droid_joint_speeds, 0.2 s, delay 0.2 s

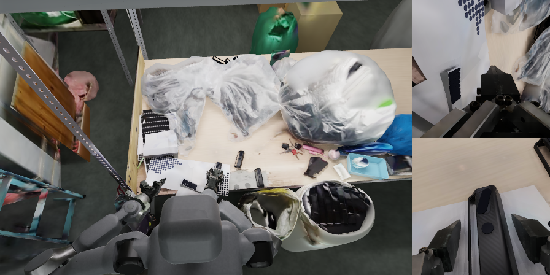R joints -54 70 -16 106 52 -17 73, 498 -124 16, 78 -22 -58, -27 -96 0, 58. L joints 85 -16 -17 -136 -144 -20 -21, 397 173 145, 73 -38 -57, 50 -27 82, 0. Camera -85 -31 1395, 51 -2 -86, -3 -100 0

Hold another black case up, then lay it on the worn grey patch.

[0.00, 0.01, 0.00, -0.01, -0.01, 0.01, 0.00, 0.48, 0.00, 0.00, 0.00, 0.00, 0.00, 0.00, 0.00, 1.00]
